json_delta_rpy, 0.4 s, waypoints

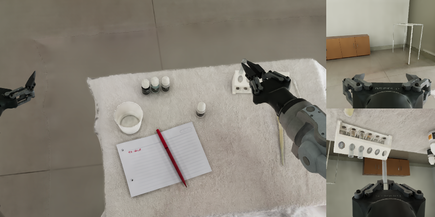R 525 -343 122, 85 39 -35, -42 91 0, 11. L 538 212 96, 95 -16 -27, -17 -99 -2, 102. Camera 12 -143 957, 43 0 -90, -1 -100 0

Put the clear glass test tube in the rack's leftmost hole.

{"right": {"position": {"x": 0.4, "y": -3.3, "z": -7.7}, "rotation": {"roll": 0.0, "pitch": -0.1, "yaw": 0.0}, "grip": 0.00}}
